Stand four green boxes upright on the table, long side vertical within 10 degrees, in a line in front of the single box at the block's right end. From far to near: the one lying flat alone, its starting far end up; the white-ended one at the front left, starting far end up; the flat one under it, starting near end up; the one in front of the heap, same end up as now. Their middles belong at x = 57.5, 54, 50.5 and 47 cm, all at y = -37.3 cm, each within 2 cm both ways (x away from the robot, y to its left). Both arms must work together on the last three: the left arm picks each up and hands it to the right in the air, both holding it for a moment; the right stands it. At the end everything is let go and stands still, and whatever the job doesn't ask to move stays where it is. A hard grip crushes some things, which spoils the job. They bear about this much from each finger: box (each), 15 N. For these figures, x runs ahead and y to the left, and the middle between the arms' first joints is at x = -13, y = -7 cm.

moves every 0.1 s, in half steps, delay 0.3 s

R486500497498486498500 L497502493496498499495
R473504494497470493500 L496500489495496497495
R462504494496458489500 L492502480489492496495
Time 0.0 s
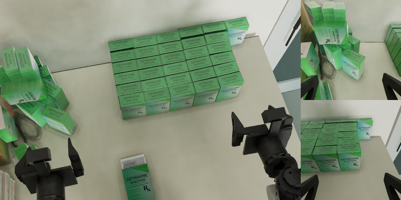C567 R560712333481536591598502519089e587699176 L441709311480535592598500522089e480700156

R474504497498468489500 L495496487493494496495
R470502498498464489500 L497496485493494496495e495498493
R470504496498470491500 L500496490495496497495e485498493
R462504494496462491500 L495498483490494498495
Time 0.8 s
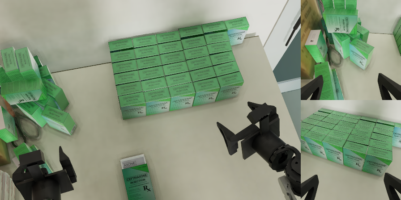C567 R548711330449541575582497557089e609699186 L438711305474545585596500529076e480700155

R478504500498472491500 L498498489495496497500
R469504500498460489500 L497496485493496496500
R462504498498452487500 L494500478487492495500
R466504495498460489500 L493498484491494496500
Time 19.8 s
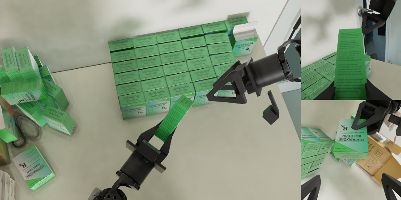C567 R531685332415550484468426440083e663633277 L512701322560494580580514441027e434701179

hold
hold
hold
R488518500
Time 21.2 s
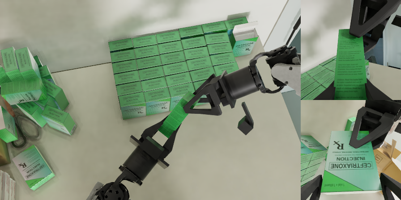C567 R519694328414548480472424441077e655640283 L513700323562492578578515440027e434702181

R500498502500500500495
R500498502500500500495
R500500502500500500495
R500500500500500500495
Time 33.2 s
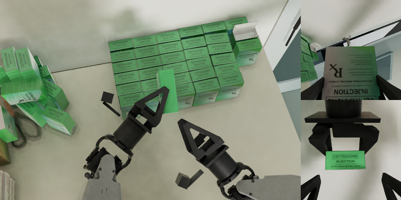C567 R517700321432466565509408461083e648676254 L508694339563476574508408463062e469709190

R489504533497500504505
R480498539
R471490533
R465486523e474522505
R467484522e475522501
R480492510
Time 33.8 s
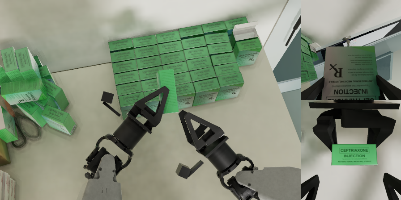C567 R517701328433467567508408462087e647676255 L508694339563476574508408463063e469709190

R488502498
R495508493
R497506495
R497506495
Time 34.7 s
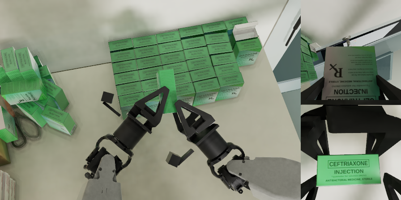C567 R512697332434465566509408461087e643679257 L508694339563475574508408462063e469709190

hold
R493502494500500500495
R487506491500500500495
R487504493500500500495
R495502497500500500495
R502500502500500500495
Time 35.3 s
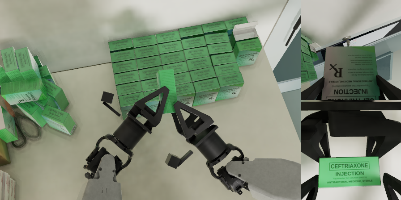C567 R512697332434465566509408461086e643679257 L508694339563475574508408462063e469709190

R504500503500500500495
R504500503500500500495
R504500503500500500495
R502498502500500500495
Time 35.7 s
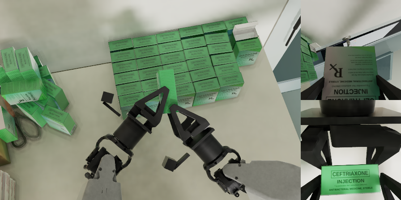C567 R510698330433465566510408462077e641680257 L508694339563475574508408462063e469709190

R502498502500500500495
R500498500500500500495
R500500500500500500495
R500500500500500500495
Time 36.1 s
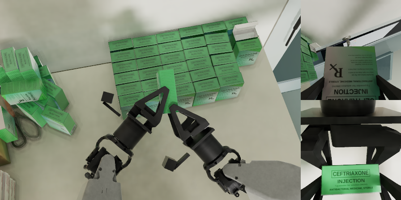C567 R510698330433465566510408462069e641680257 L508694339563475574508408462063e469709190

R500500500500500500495
R500500500500500500508
hold
hold
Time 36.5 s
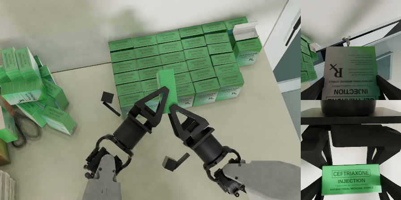C567 R510698330433465566510408462067e641680257 L508694339563475574508408462063e469709190

hold
L498500500500500500522
L496500497500500500522
L482508478500500500515
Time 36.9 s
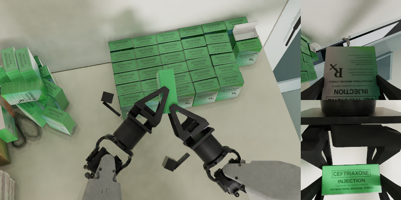C567 R510698330433465566510408462067e641680257 L508694339563475574508408462063e469709190

R502500498 L465514460
R528504492 L444528446498498508500
R554512487 L431540439497494516500
R585516493491502502500 L420546453496488532500
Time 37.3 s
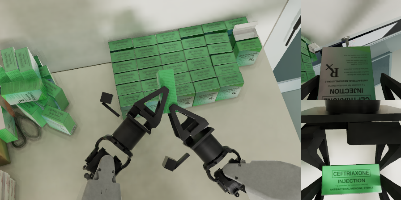C567 R510698330433466566510408462067e642680256 L507693337562474574507408461084e468709188

R602514509482504507500e561462451 L419548467495482546500
R610494541466504517500e560456455 L419546479495480552500
R616488563450504526500 L416540483497478553500
R611486568445508530500 L417542485495478554500e463484462
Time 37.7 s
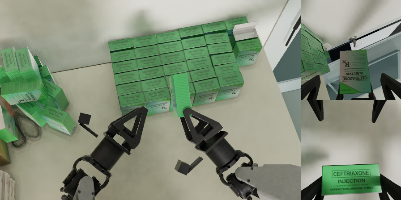C567 R518700329433467567511407464067e646677254 L495699329561481577517409463084e462707178

R605488566445512528500 L420542484495480554500
R588480561447516530500 L422544482495480552500
R575482550449518528500e531464480 L420542484495480552500
R561486539449524528500e520480480 L418544483495478552500
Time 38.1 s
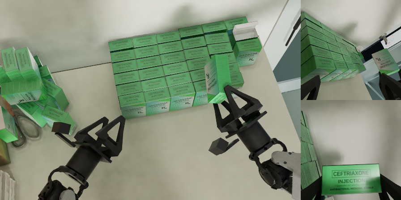C567 R542699342443482580529404499067e658667247 L476708326549507587560424473084e452704170

R554500527447528528500 L417542485495478552500
R541504519448530526500 L424548491495478552500
R538496522452532527500 L427554495495480552500
R536488524454532525500 L436562503496480548500
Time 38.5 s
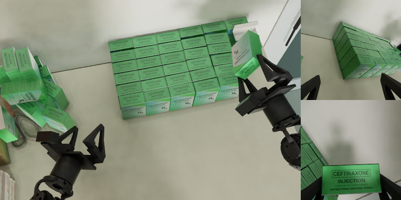C567 R557694355459501591551418524067e664660245 L460717324528525593586451487084e446701165

R532492523454530525500 L443568511495482546500e501506516
R530490523454530525500 L458554514495486534500
R528494522454532525500 L471532514499490524500
R526494522456532526500e464548507 L488512510502494511500
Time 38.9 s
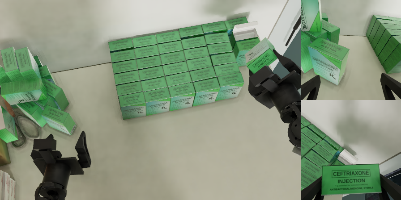C567 R565696358475528593569438537067e665659245 L447727323506533594598481501084e443699163

R526494524456530526500 L499504504
R521514529456530528500
R519534537456534528500
R499572533462526525500e447542538
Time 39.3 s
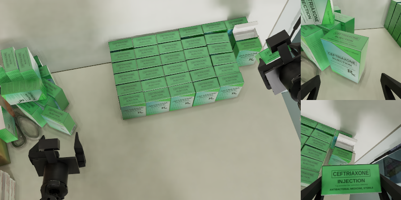C567 R573694363489554583586464536067e660665246 L440735324492535594600501508084e443700166

R482600529467520522500e461522543
R479602530481512514500
R492582539493510507500
R483572525494504507500e482504527
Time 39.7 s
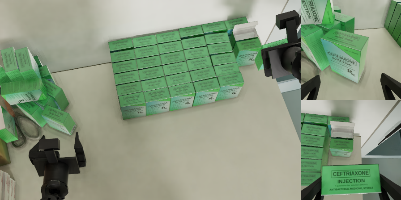C567 R575705367491577563597492524067e648677250 L441735324492535594600501508084e443700166

R475566511493502505500e492494527
R488526510
R509492518
R507486514
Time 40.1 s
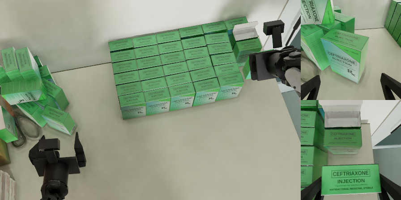C567 R572724372491582556598498519067e643679255 L440735324492535594600501508084e443700166

R504496503
hold
hold
hold
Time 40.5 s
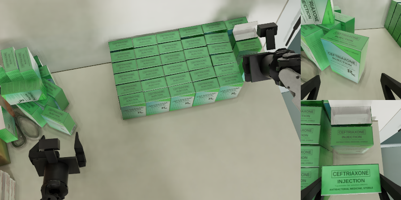C567 R571725373490582556598500518067e643679257 L440735324492534594600501508084e443701166

R500506508 L496514522498504500500
R499514516 L491528543498508502500
R495518524e501486525 L488530557500508502500
R493522523502500502500e503482527 L488522557
R494514521 L494518548500502500500
R506504522 L500516541
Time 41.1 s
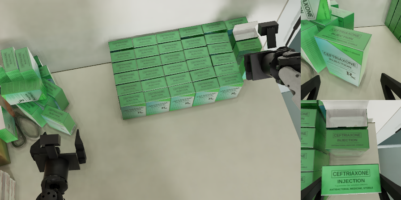C567 R572726375492582557598498517067e643678259 L440739329495536593600500506084e443702170

R500506512 L514508519500506500500
R497512505e505486513 L528504502500512500500
R494516501e509484514 L535502489500514500500
R495508503 L536506483498514500500
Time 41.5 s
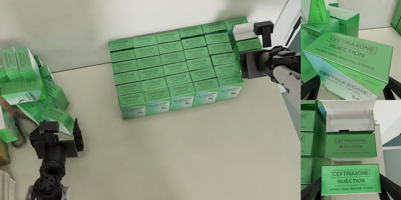C567 R571730378490581557598499518067e642677262 L438742338496535593600501504084e441703179

R500504502 L530506482498512502500
L528504485500512502500
R498504498 L518502489500508502500
R498506498e505492505 L507504493
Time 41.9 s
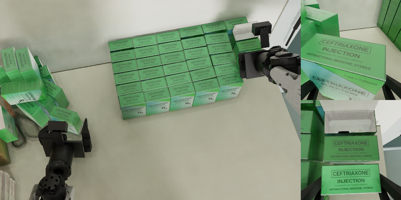C567 R570731379491581558598499518068e643675264 L445742337504535594600499496084e441703179

R498504498e507490506 L501504496
L501504496
L501504496
L501504496
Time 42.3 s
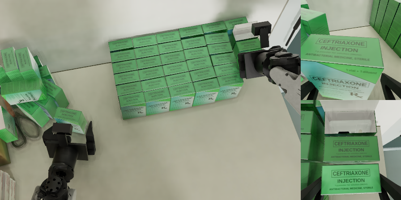C567 R570731379491581558598498518068e643675264 L448742336508535594600499492084e439703178

L501504496
hold
hold
hold
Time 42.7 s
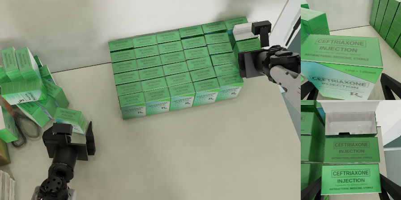C567 R570731380490581558598499518068e644674265 L448742336508535593600500492084e439703178

hold
R500504500 L500500502500506498500
R500506498 L499502506500510498500
R500506498 L494500507500508500500
R500506498 L493498507
R500504498500498500514e507490507 L497494505502500500495
R498504498500498500510e507490507 L499496504502500498495
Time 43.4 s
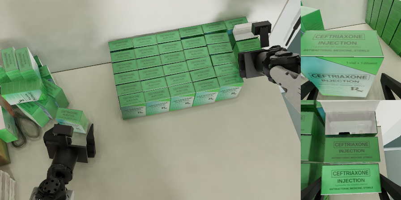C567 R570731380490581558598499518068e644674265 L449743335512536593599500487084e438702178

R502504498498498500506 L500496502500498498495
L500496502500498498495
L500498502500500500495
L498500502500500500495
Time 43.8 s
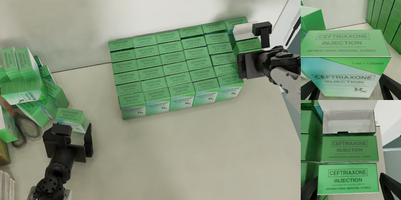C567 R570732379490581558598499518077e645673266 L448743336513535593599500486079e437702178

L498500502500500500495
L500498502500500500495
L500500500500500500495
L500500500500500500495
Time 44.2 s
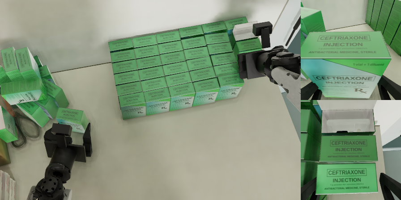C567 R571732379490581558598499518077e645672266 L448743336513535593599500486072e437702178

L500500500500500500495
L500500500500500500495
L500500500500500500495
L500500500500500500495
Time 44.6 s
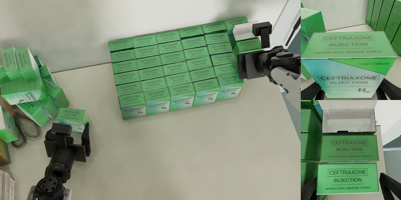C567 R570732379490581558598499519077e645672266 L448742336513535593599500486065e437702179

L500500500500500500495
L500500500500500500495
L500500500500500500495
L500500500500500500495
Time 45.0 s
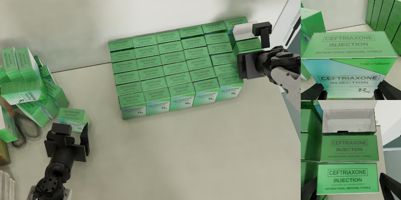C567 R570732379490581558598499519077e645672266 L448742336513535593599500486059e437702179

L500500500500500500508
hold
hold
hold
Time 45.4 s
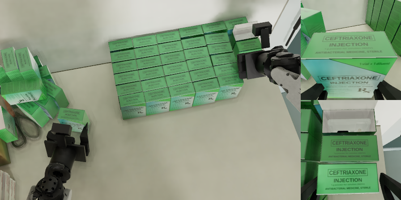C567 R570732379490581558598499519077e645672266 L448742336513535593599500486059e437702179

R498488500 L509486484
R498476500 L519472469
R500468500 L534454452
R500464500 L539458441500502500500
R506440491502502500507 L554456444502510502500
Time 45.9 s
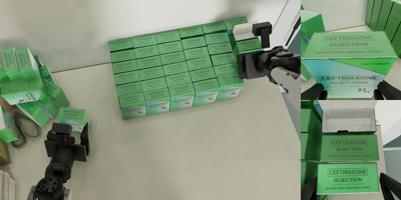C567 R570732379490581557598499518077e645672266 L449740335513534593599500486059e437702177

R512420480502502498507 L565458452503518505500
R510406463507488497500e559438492 L590462471509532508500
R508410449507478493500e572420488 L608462490513542509500
R502424429511460488500 L620464502514548511500
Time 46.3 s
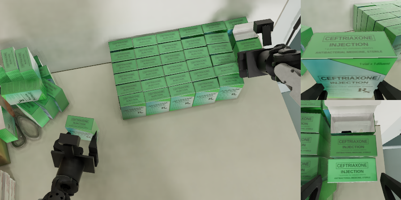C567 R569724377489582557598500518081e648669265 L458731325516533593599499483059e436699169

R493434423515446485500 L616460512518548512500
R491450416518438483500 L615456515520548512500
R491458414516438483500 L615458515518548512500
R491456416516440483500 L618462514516550511500e496514579
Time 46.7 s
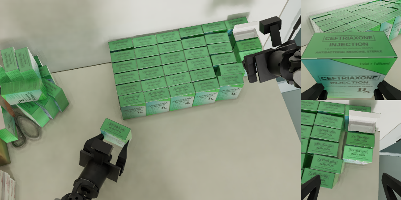C567 R568709366481579558593495537083e659657263 L482726322541530586589507455059e430697171

R488454420515440485500 L616460513518550510500e505516587
R485452423517440485500 L617460518518546510500
R487450426519442486500 L625458517518548510500
R485450425519442486500 L623456515519548508500
